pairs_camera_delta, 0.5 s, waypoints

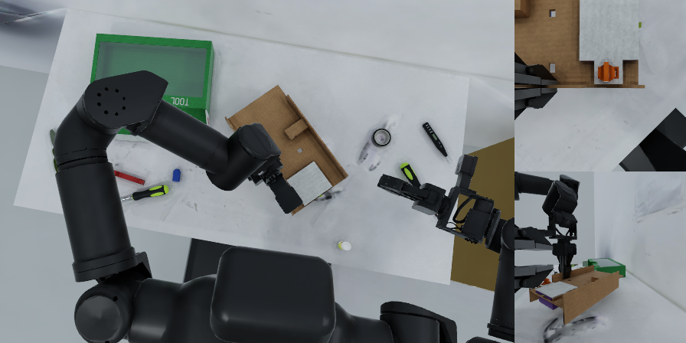R 296 26 980, -90 -38 21, 15 17 97, 20. L 19 4 1094, 6 16 99, -82 57 -5, 4. Camera 1191, 0 -14 -99

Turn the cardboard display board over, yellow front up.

R: position x=-1 y=+5 z=+0 rotation rx=-0.5 ry=+0.3 rz=-0.7 grip=-1 | L: position x=+14 y=-6 z=-86 rotation rx=-12.8 ry=+13.8 rz=-33.5 grip=-4
